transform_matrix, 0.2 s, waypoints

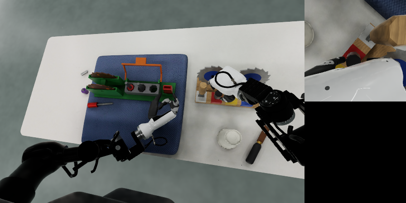R 435 -215 89, -16 20 -97, 77 63 0, 38, tips -36 118 222, -30 170 204, -40 120 159, -60 125 150, -80 130 142. L 408 -33 115, 94 1 -34, 1 -100 0, 41, tips 36 116 225, 31 173 207, 41 123 159, 61 128 151, 82 135 145. Camera 228 -136 745, 22 23 -95, 14 -97 -20
right matrix: -0.611 0.775 -0.162 0.435 0.749 0.632 0.200 -0.215 0.257 0.001 -0.966 0.089; gripper: 0.038; thumb: -0.036 0.118 0.222; index: -0.030 0.170 0.204; middle: -0.040 0.120 0.159; ring: -0.060 0.125 0.150; little: -0.080 0.130 0.142
left matrix: 0.339 0.008 0.941 0.408 0.003 -1.000 0.007 -0.033 0.941 0.001 -0.339 0.115; gripper: 0.041; thumb: 0.036 0.116 0.225; index: 0.031 0.173 0.207; middle: 0.041 0.123 0.159; ring: 0.061 0.128 0.151; little: 0.082 0.135 0.145

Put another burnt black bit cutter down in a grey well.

right matrix: -0.609 0.775 -0.170 0.433 0.749 0.632 0.200 -0.215 0.262 -0.006 -0.965 0.084; gripper: 0.000; thumb: -0.036 0.123 0.221; index: -0.031 0.164 0.205
left matrix: 0.339 0.007 0.941 0.409 0.003 -1.000 0.006 -0.033 0.941 0.001 -0.339 0.115; gripper: 0.046; thumb: 0.036 0.117 0.224; index: 0.031 0.173 0.208
